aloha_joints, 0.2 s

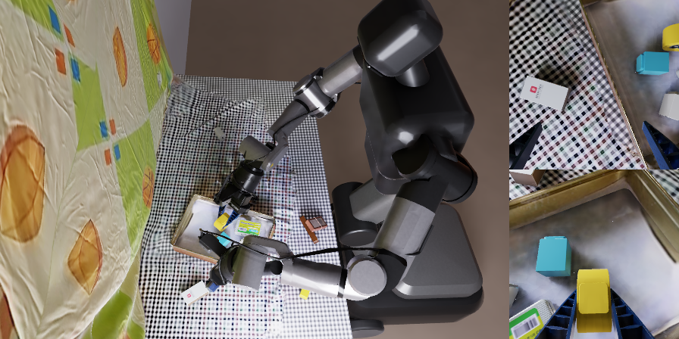R joints -50 -12 50 -56 145 -36 94, 496 74 36, 46 45 -77, 70 -71 1, 31. L joints -41 54 -32 -75 -106 -60 -63, 498 279 120, 36 -29 -89, -65 -76 -2, 101. Camera 413 694 1259, -2 -56 -83, -100 3 0
[-0.713, 0.937, -0.560, -1.305, -1.857, -1.053, -1.096, 1.00, -0.869, -0.216, 0.874, -0.979, 2.524, -0.633, 1.637, 0.31]

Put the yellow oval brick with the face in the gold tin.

[-0.713, 0.937, -0.560, -1.305, -1.857, -1.053, -1.096, 1.00, -0.870, -0.220, 0.874, -0.979, 2.500, -0.625, 1.616, 0.50]
